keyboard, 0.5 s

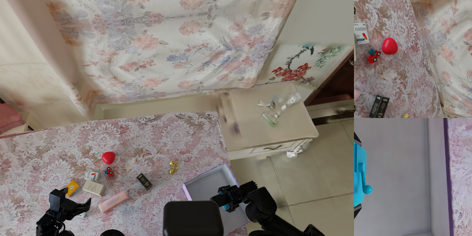R 239 1240 223, -23 97 -2, -35 -6 93, 74. L -397 1108 231, 30 58 76, 93 0 -37, 107. Camera 1359, 1 88 47, 100 -1 0

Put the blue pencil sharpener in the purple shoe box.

R> d26 f70 s22 k3 q2 x15
